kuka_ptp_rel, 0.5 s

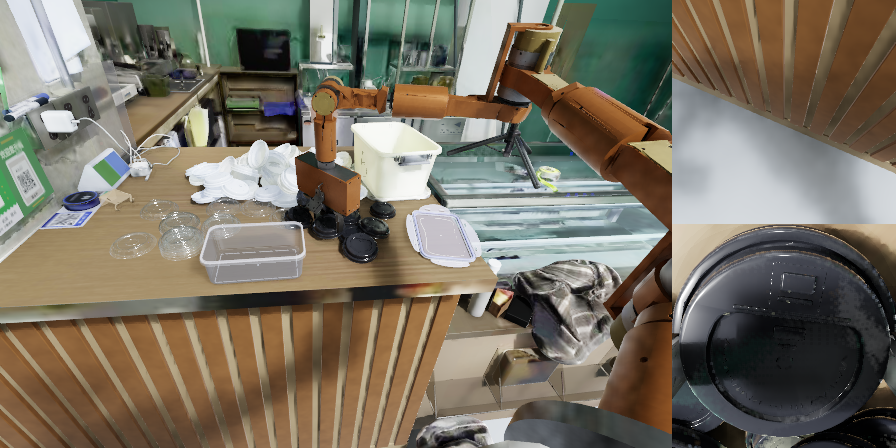R joints 10 46 4 -79 93 91 -57, 660 -361 39, 7 -10 -99, 96 27 4, 67. L joints 73 97 -94 -82 10 44 -16, 650 475 -330, 74 2 -67, 1 -100 -2, 84. Base. Head -32 34. Camera 108 -28 460, 70 -45 -55, -52 -85 4

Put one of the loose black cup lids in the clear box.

R: PTP_REL {A1 5.09, A2 1.78, A3 4.69, A4 5.84, A5 7.76, A6 7.10, A7 -0.35}
R: GRIP(63.2)
L: GRIP(83.6)
